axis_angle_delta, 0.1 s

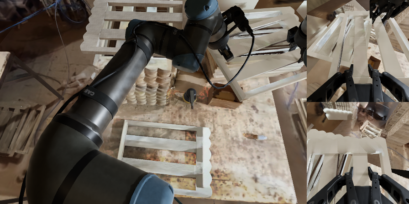R 660 -311 279, 15 -38 -91, -92 -38 0, 50. L 662 -42 278, 22 -54 -81, -92 -39 0, 50. Camera 194 203 829, 40 4 -91, 5 -100 -2

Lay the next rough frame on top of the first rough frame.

right position: -1.6 0.4 0.0; rotation: 0.05 -0.08 -1.00 0.6; gripper: 1.1
left position: -1.4 0.3 0.2; rotation: -0.07 -0.23 -0.97 0.7; gripper: 1.0
